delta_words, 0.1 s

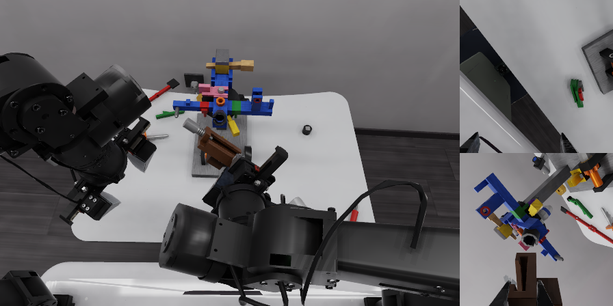R 20 409 206, -4 50 87, -59 69 -42, 17. L -152 452 188, 5 99 11, 53 -12 84, 59. Camera 700, 3 88 48, 100 -3 0

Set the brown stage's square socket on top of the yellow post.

R down 17 near 22 tipaway 6 ccw 4 tipleft 3 close 17 L right 7 up 5 near 7 tipnear 4 ccw 6 tipright 2 open 1
